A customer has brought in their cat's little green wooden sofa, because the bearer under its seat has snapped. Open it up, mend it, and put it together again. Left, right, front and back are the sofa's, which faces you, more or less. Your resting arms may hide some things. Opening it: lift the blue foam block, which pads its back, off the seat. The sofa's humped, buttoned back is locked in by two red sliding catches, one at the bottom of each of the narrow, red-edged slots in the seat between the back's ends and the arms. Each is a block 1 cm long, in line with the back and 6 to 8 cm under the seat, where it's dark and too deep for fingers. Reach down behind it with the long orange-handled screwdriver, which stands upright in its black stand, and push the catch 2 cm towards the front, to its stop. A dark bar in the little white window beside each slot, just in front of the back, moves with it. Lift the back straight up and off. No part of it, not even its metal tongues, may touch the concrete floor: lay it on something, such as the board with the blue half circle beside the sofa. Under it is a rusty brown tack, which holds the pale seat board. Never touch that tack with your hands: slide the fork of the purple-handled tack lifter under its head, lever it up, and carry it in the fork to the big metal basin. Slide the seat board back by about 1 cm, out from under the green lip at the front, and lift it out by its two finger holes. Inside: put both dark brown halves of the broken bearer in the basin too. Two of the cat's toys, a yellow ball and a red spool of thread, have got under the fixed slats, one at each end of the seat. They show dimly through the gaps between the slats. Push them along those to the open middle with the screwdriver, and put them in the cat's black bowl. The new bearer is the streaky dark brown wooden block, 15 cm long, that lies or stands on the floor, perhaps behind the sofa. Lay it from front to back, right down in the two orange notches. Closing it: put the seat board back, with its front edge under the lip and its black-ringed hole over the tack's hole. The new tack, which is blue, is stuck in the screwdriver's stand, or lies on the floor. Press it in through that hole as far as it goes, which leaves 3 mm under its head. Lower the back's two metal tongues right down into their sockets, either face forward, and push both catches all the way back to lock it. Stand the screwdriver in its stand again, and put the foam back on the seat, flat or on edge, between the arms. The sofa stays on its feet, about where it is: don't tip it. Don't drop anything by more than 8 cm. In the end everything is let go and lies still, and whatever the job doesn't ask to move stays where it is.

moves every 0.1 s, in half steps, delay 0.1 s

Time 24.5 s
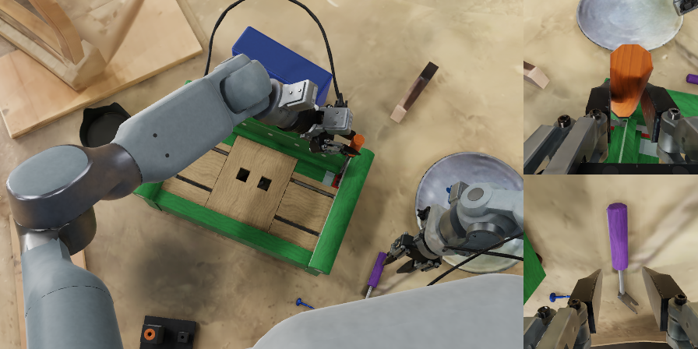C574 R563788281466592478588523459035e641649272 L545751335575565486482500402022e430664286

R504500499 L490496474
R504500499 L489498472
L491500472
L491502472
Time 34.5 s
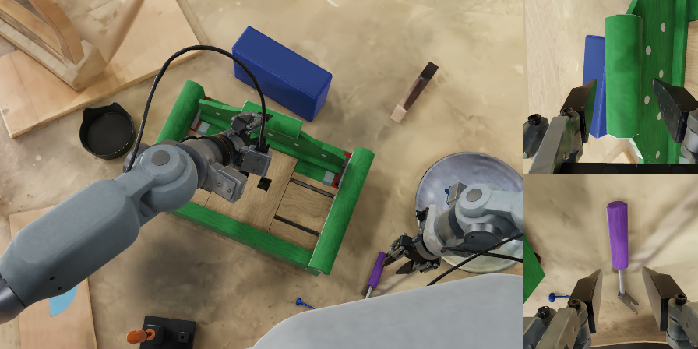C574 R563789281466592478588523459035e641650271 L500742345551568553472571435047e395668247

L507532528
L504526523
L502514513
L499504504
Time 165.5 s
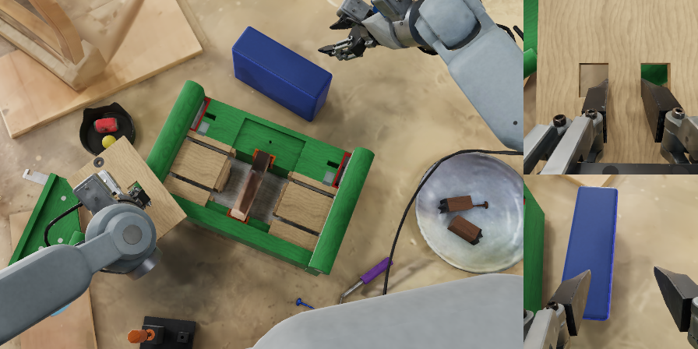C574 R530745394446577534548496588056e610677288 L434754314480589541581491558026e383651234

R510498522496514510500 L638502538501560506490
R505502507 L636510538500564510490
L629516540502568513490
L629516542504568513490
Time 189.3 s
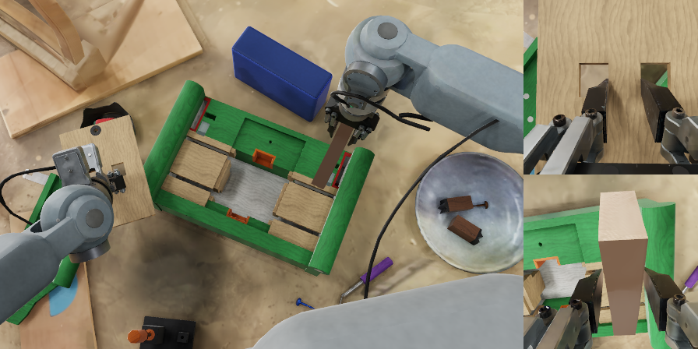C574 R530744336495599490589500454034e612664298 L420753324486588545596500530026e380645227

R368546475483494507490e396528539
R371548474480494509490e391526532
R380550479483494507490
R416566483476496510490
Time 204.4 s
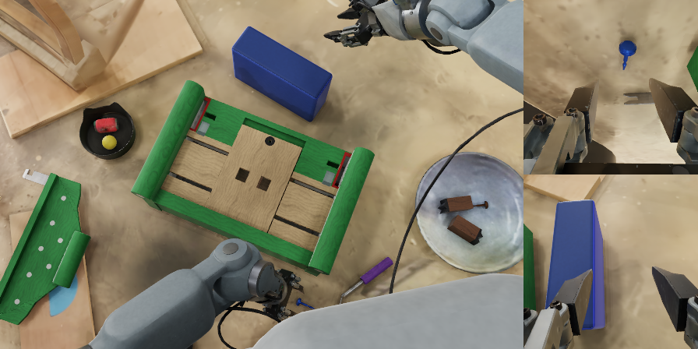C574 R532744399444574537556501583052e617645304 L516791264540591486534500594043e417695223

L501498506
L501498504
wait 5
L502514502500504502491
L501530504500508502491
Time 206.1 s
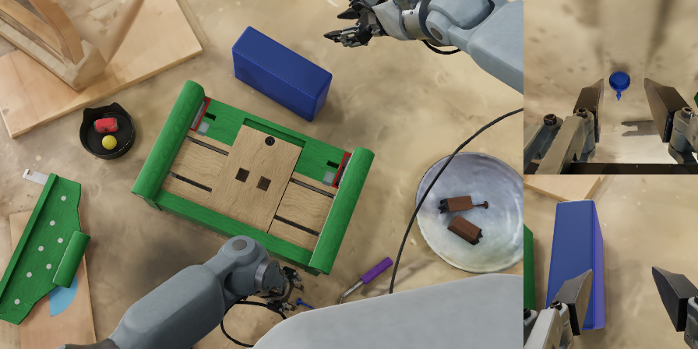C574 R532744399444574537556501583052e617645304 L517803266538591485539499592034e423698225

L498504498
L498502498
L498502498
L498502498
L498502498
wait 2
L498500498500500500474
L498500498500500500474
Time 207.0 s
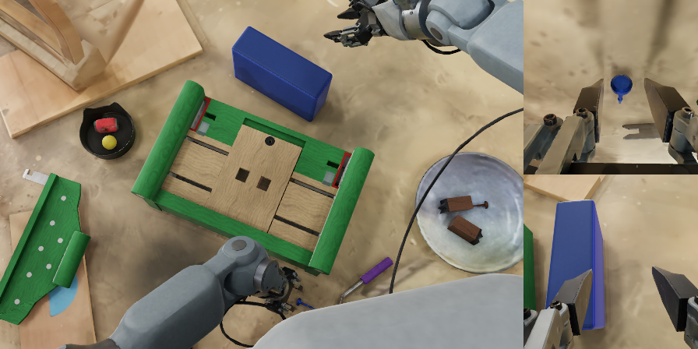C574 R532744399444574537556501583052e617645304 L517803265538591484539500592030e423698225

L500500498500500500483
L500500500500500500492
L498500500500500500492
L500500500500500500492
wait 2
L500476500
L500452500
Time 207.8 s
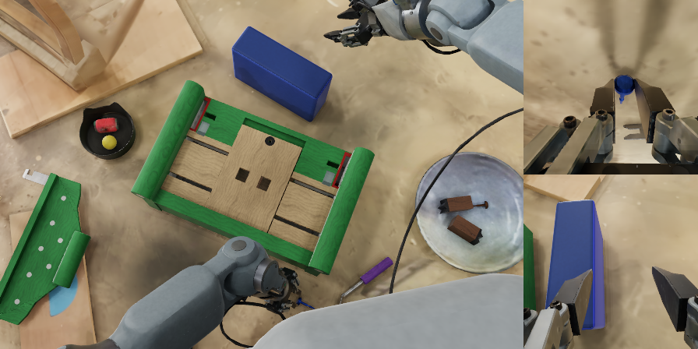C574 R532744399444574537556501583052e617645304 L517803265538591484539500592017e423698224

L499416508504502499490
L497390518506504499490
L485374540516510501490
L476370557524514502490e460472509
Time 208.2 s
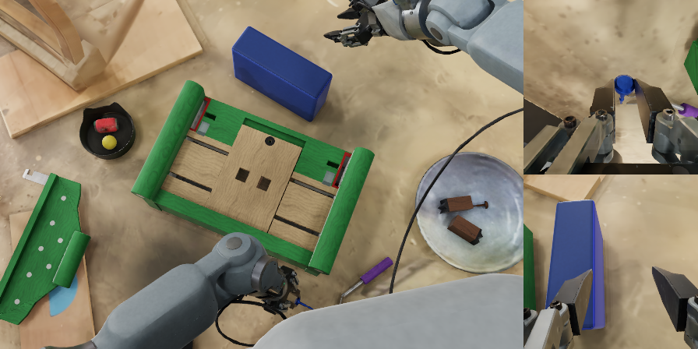C574 R532744399444574537556501583052e617645304 L514786266536592485541499591017e417694225

L471372564528518503490e459470515
L474374567530520501490
L475388587544524506490
L478400602556528508490
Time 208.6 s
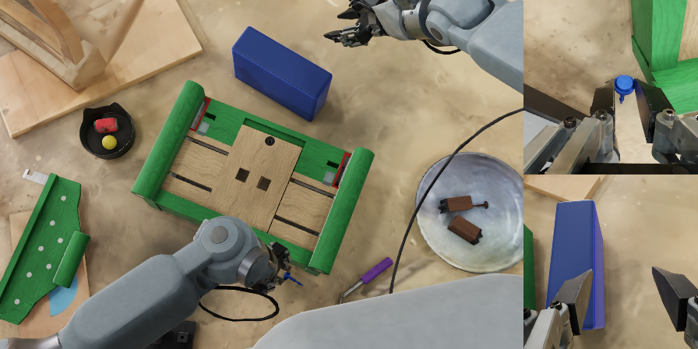C574 R532744399444574537556501583052e617645304 L507762279532595500553482583017e408688228

L489422600557532508490
L492440604561532509490
L496460603561530511490
L499472599561528511490
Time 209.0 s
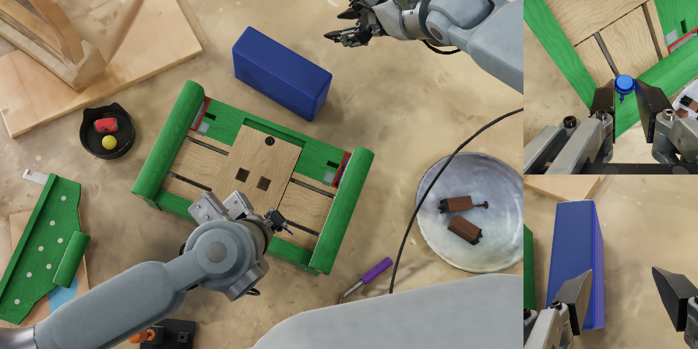C574 R532744399444574537556501583052e617645304 L504747301529589536571455554017e402682233

L499484599558530514490
L493496602557528520490
L489510610554526528490
L487524609548526537490
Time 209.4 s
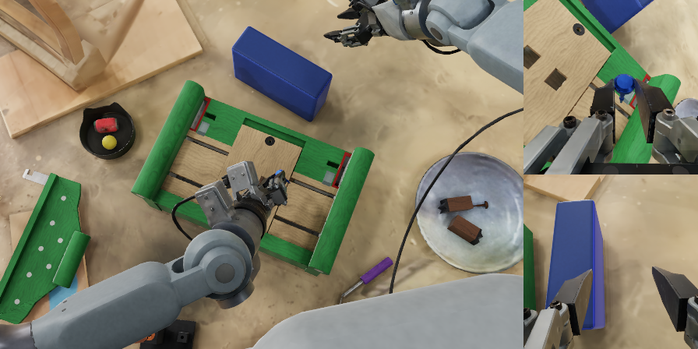C574 R532744399444574537556501583052e617645304 L504742324531569566585449513017e401680235

L488544607536518551490e552532552
L483562599524508563490e576544564
L491576576515502553490
L487586563510500546490
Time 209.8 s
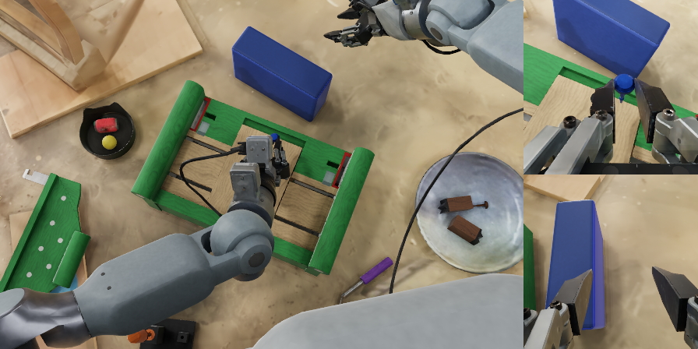C574 R532744399444574537556501583052e617645304 L503751344516560578598483493017e411685245

L486580534503500529490
L491560517500500510490
L491530507
L500510502e508510491
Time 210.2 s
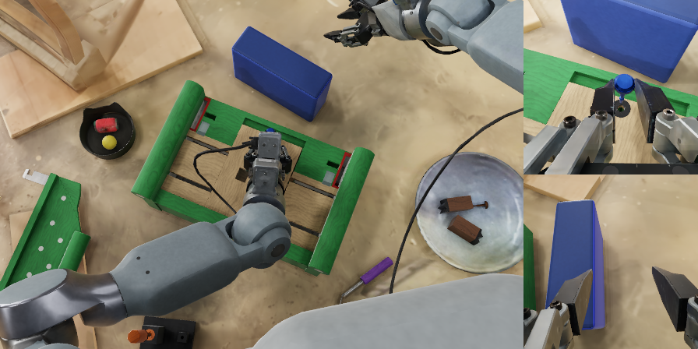C574 R532744399444574537556501583052e617645304 L501765350506560580600500492017e420689251

L504500501e506508491
hold
hold
hold
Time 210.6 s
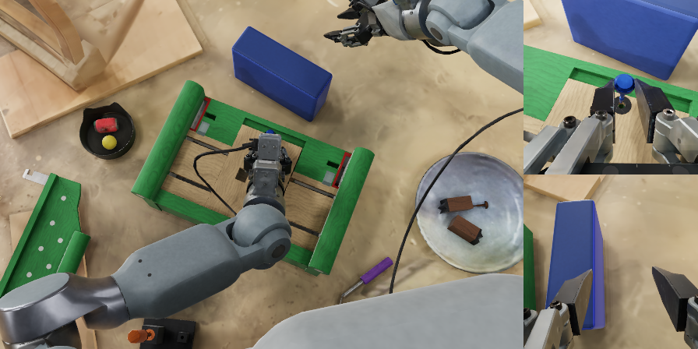C574 R532744399444574537556501583052e617645304 L501766350506560580600500492017e421690250

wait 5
L500508500501496494490
L500518500502492490490
L499526496501494494490
L498522498
L498518500
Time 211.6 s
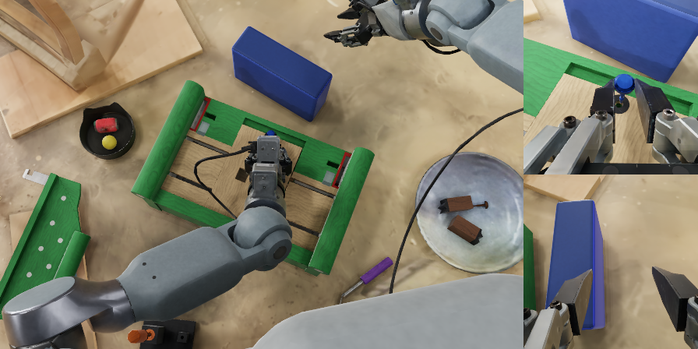C574 R532744399444574537556501583052e617645304 L501768351506558581600495496017e422692249

L500516500
L502512498
L501506496
L501504496
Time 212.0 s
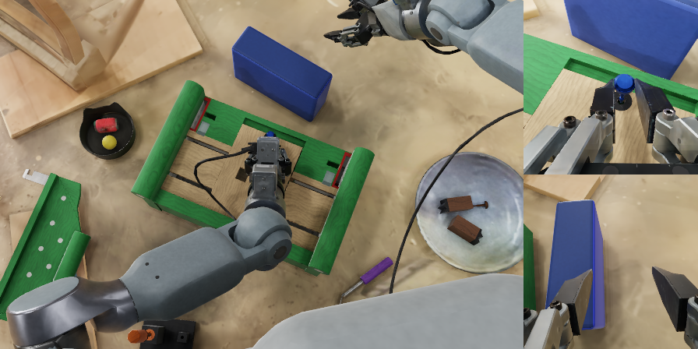C574 R532744399444574537556501583052e617645304 L501770351506558581600495496017e423692249

L500504498
hold
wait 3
L500510498
L500518498
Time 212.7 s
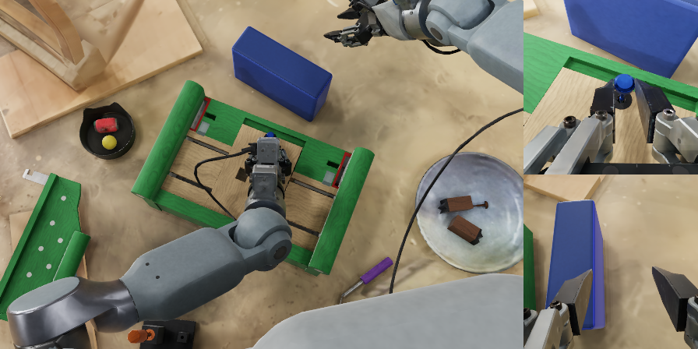C574 R532744399444574537556501583052e617645304 L501771351506558581600495496017e423692249

L500522498
L500520500
L498516498
L499512496
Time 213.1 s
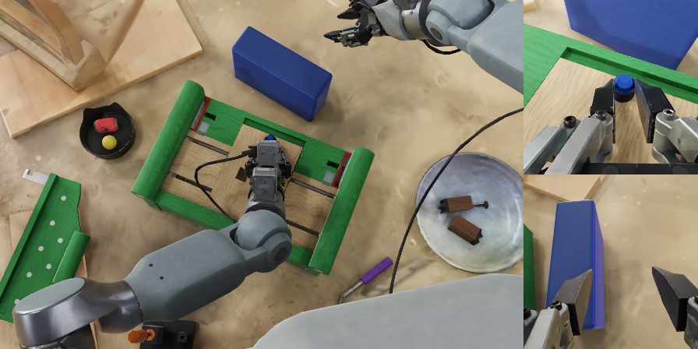C574 R532744399444574537556501583052e617645304 L501774351506558581600495496017e425693248

L499514494
L497516493
L497516493
L497518493
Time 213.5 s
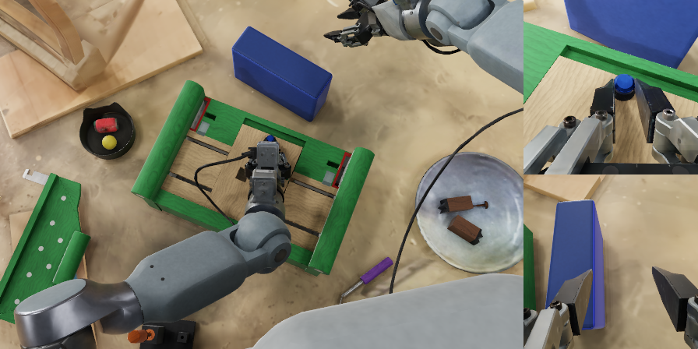C574 R532744399444574537556501583052e617645304 L501775350506557582600495496017e425693248

L497516493
L497514493
L497508493
L497506493
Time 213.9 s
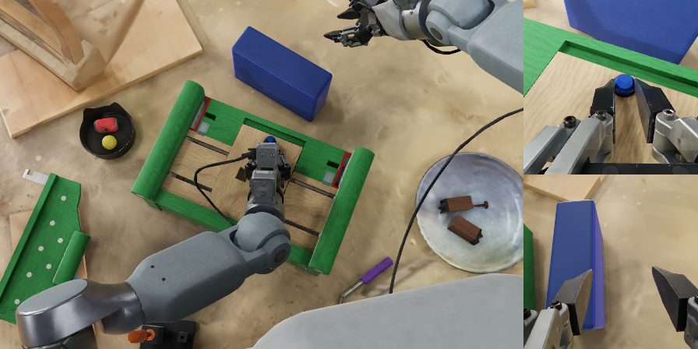C574 R532744399444574537556501583052e617645304 L501777350506558582600495496017e425694248

L499506494
L499506496
L499506496
L499506496
L499504496
L499504496
L499504496
L499504496
L499504496
L499504496
L500496498498500502514
L502490502498500502508
L499476506
L494466509
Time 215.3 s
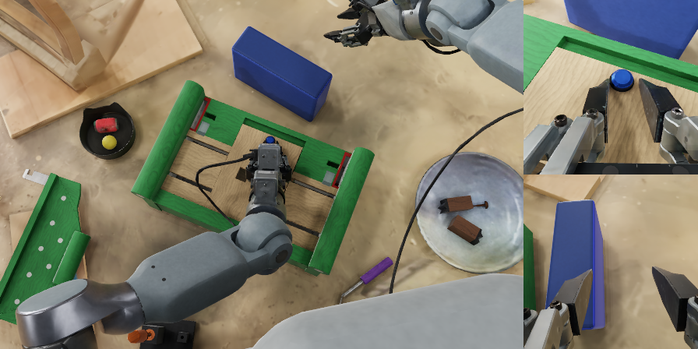C574 R532744399444574537556501583052e617645304 L501777349506559580600496496025e425694248

L487468514
L483474515505500497500
L483486515
L493490517
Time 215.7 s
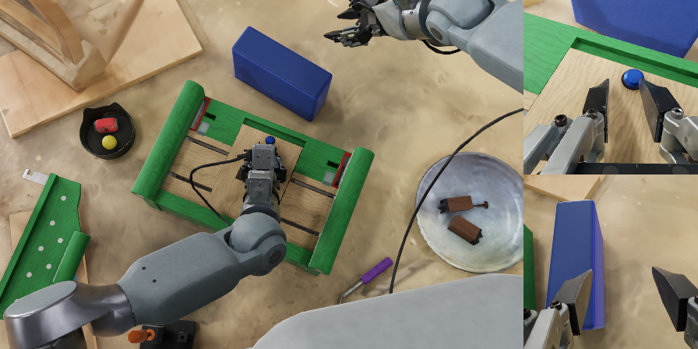C574 R532744399444574537556501583052e617645304 L498775348505560580600496496025e422692247

L500492514
L498494512
L496498510
L497500508
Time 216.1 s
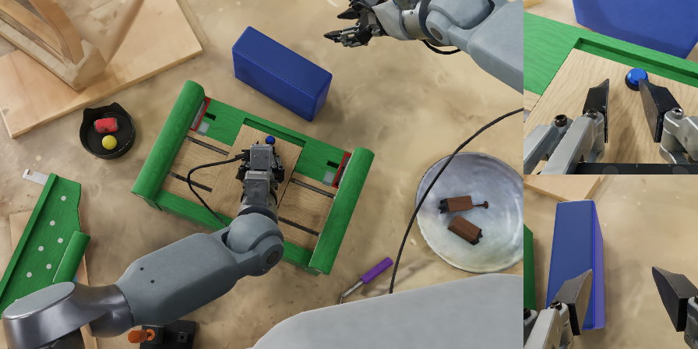C574 R532744399444574537556501583052e617645304 L498775348506559580600496496025e422692247

L495502507
L495504507
L495506505
L493508505
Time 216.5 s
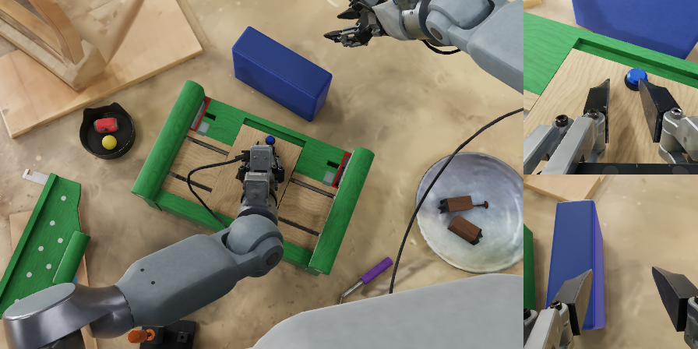C574 R532744399444574537556501583052e617645304 L498775348506559581600495496024e422692247

L493508505
L493508505
L493508505
L493508505
L493508505
L493508505
L493508505
L493508505
L493508505
L493508505
L493508505
L493508505
L493508505
L494498509500500502522
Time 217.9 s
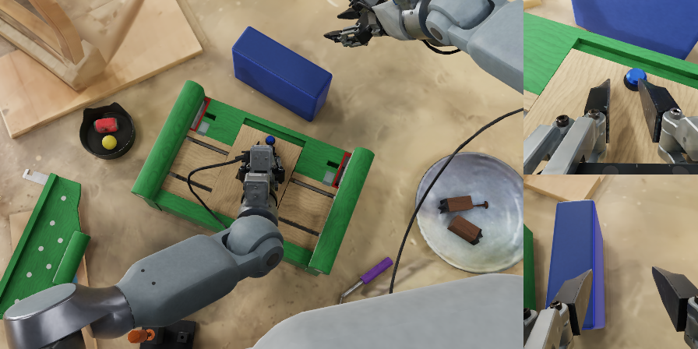C574 R532744399444574537556501583052e617645304 L498775348506558581600495496023e422692247

L497488516500500502522
L501462508500500500516
L504436499502500498506
L520402487507510497500
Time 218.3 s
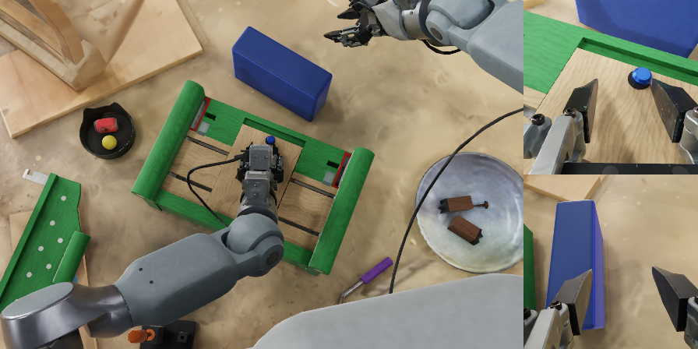C574 R532744399444574537556501583052e617645304 L497773347505560580600497497044e420691246

L538386478509520495500
L576388462514538490500e451472479
L606400449516554489500e453472480
L608414437516558491500
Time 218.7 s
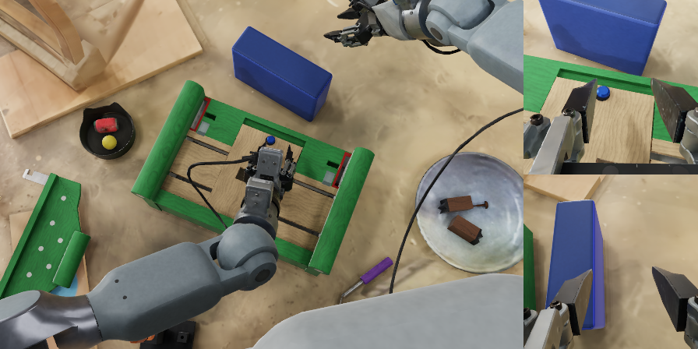C574 R532744399444574537556501583052e617645304 L507756339523555580597495475045e411686244

L606414439518560491500
L593426431517564495500
L583440419516568499500
L562462409513570504500e466456510
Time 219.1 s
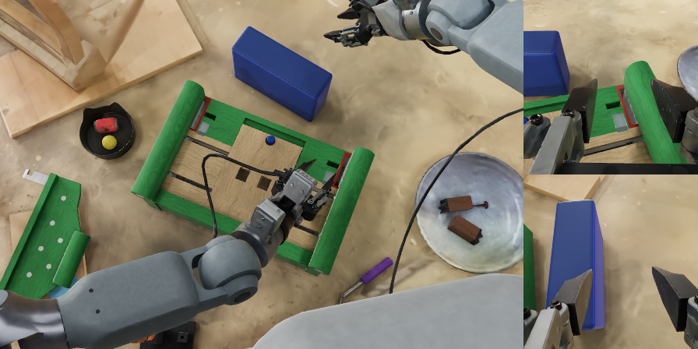C574 R532744399444574537556501583052e617645304 L529743322560547565575495434045e403678245

L549476405515570509500e473460514
L527496401514568513500
L518508396514568515500
L503522399513568517500
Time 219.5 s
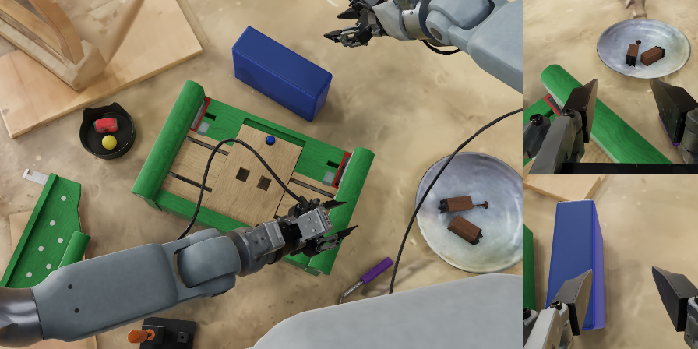C574 R532744399444574537556501583052e617645304 L538742298582549530531506405045e397670249

L495530400513568520500
L477538409512566522500e509478542
L466542413510568524500e515482543
L439554429508564526500
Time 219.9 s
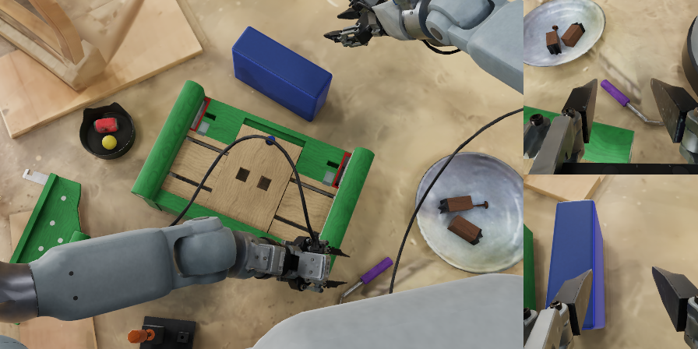C574 R532744399444574537556501583052e617645304 L534752274578562491479512403045e398664257

L425556440507562528500
L402568457507558532500
L396566468507554530500
L386570476505550531500
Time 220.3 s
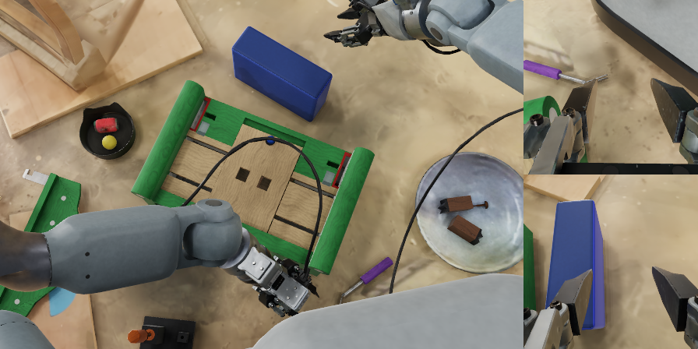C574 R532744399444574537556501583052e617645304 L517765260553577463437506422045e403660268

L387568472503550531500
L383564484505552531500e531502532
L376558491507552532500e532506526
L375546507507548532500
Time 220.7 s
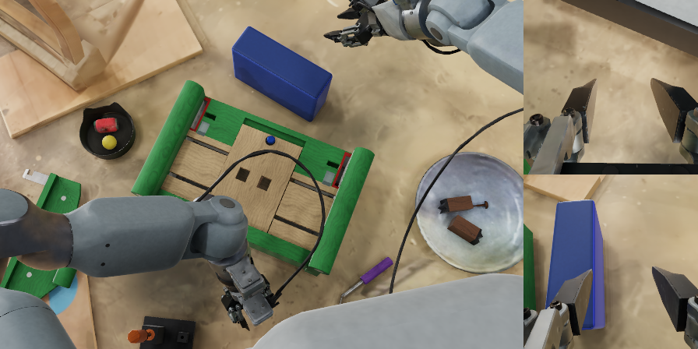C574 R532744399444574537556501583052e617645304 L491780253517586452414489450045e409659275

L369536518507546532500
L369522544509542530500
L367510552509540530500
L369502565509538528500
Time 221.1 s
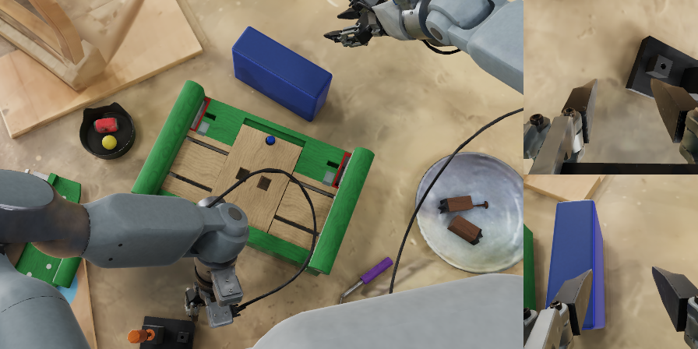C574 R532744399444574537556501583052e617645304 L463787256481588456407469479045e414657281

L371498567509538528500e506480515
L370496571509536528500e506482513
L375496566510536526500
L370494571510536526500
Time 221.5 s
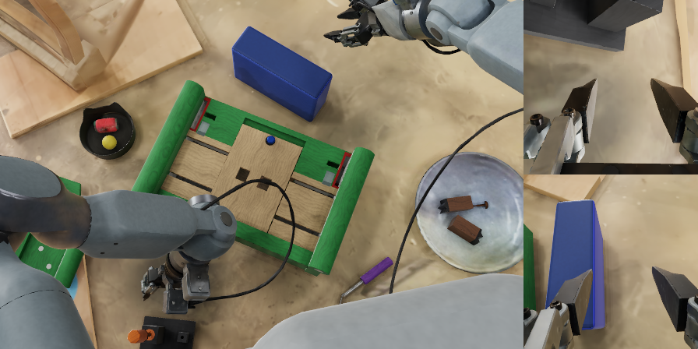C574 R532744399444574537556501583052e617645304 L436788268454583470413451500045e416654284

L371494565509536528500
L377494566509534528500
L388494560508532526500
L417494547505524517500e516494513
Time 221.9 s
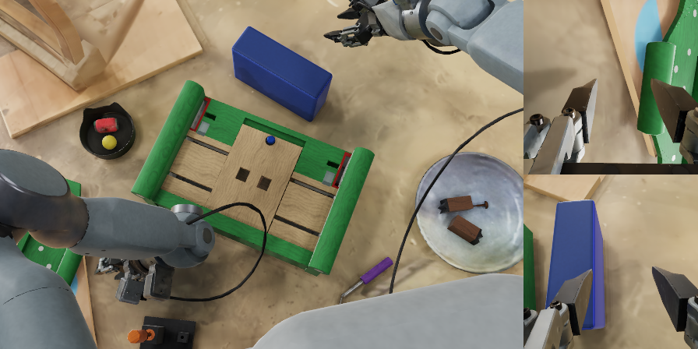C574 R532744399444574537556501583052e617645304 L410788280433574490426435517045e418653285

L444496531502516513500e516494513
L475494528503510507500
L495494517
L504496511
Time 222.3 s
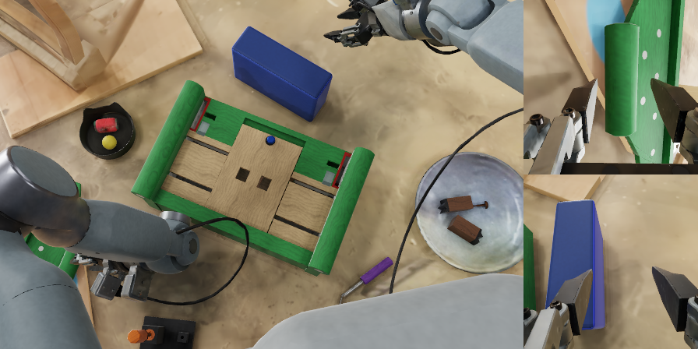C574 R532744399444574537556501583052e617645304 L399788284427568497433429522045e420653287

L504496511
L504496511
L504496511
L505496509
L505496505
L504498503
